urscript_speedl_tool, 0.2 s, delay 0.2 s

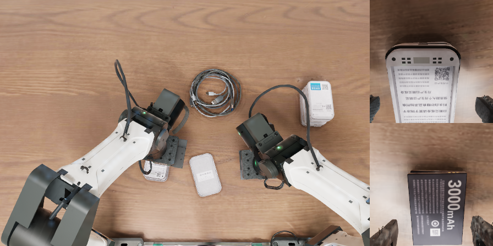R 166 858 183, -2 99 15, 100 1 5, 63. L -81 845 208, 2 100 4, 98 -1 -18, 79. Camera 890, -2 95 33, 100 2 0

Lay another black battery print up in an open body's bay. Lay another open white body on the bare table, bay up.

speedl(in_tool([-0.004, 0.002, 0.004, -0.01, -0.03, 0.00]), a=5) # right
rq_move(89) # right
speedl(in_tool([-0.007, -0.001, 0.006, 0.01, -0.05, -0.01]), a=5) # left
rq_move(43) # left
